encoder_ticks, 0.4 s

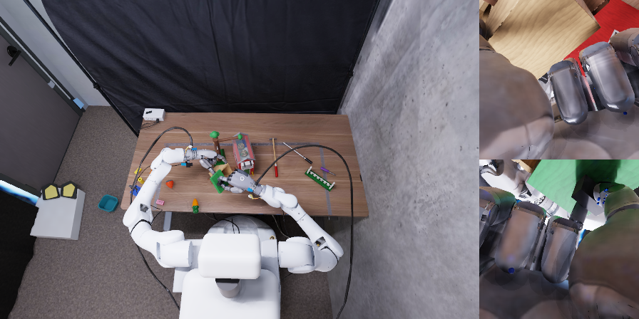R joints -59 -44 -26 -124 -46 28 -8, 364 87 278, 22 76 -61, -61 -38 -70, 11, tips -52 -152 230, -51 -171 231, -28 -145 135, -6 -146 132, 13 -153 122. L joints 26 53 35 -90 -16 -19 -57, 459 99 226, -57 -44 -69, 80 -50 -34, 69, tips -78 128 219, -82 213 219, -37 152 123, -16 154 121, 3 162 113. Camera -103 -32 1455, 46 2 -89, 1 -100 -2
1379,1549,1752,637,1524,2364,1957,11,-52,-152,230,-51,-171,231,-28,-145,135,-6,-146,132,13,-153,122,2340,2646,2441,1025,1862,1829,1399,69,-78,128,219,-82,213,219,-37,152,123,-16,154,121,3,162,113

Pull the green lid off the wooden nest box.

1361,1550,1753,607,1518,2347,1968,0,-52,-152,230,-51,-171,231,-28,-145,135,-6,-146,132,13,-153,122,2340,2646,2441,1025,1862,1829,1399,26,-78,128,219,-81,212,219,-37,152,123,-16,154,121,3,162,113
